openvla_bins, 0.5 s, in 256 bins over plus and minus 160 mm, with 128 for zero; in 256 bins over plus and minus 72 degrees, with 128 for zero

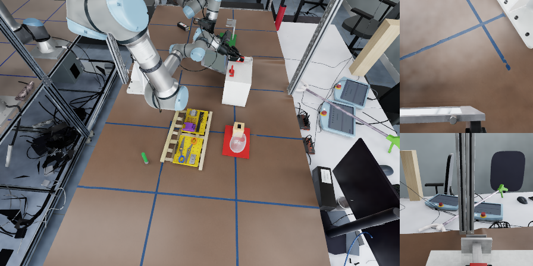R 263 -467 1284, 89 38 25, -19 81 -56, 21. L 36 -619 1437, -21 70 69, -85 -48 23, 14. Camera 1014, 1 -57 -82

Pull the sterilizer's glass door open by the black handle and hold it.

128 129 130 128 128 128 0 128 128 128 128 128 128 1
